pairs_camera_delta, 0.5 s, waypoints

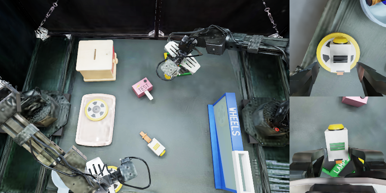R 128 -121 789, -19 33 93, -72 -69 10, 40. L -137 298 638, 1 36 93, -43 -84 33, 59. Camera 784, -1 -36 -93

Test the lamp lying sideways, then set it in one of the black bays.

R: position x=+22 y=-58 z=+22 rotation rx=-0.4 ry=+5.2 rz=+23.4 grip=-40 | L: position x=-2 y=-2 z=-3 rotation rx=+0.0 ry=+0.0 rz=-0.1 grip=+1
